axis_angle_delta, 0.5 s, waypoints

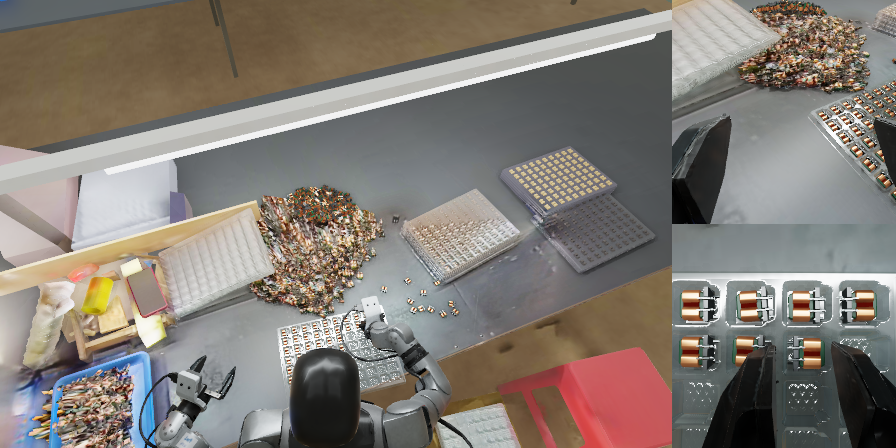R 321 -106 22, 52 13 -84, 23 -97 -1, 29. L 159 285 182, 90 -35 -25, -34 -94 9, 80. Camera -87 -10 1133, 57 0 -82, -1 -100 -1

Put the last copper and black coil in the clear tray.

right position: 0.3 -0.7 1.9; rotation: -0.26 0.09 -0.96 2.3; gripper: 2.9
left position: 0.0 0.0 0.0
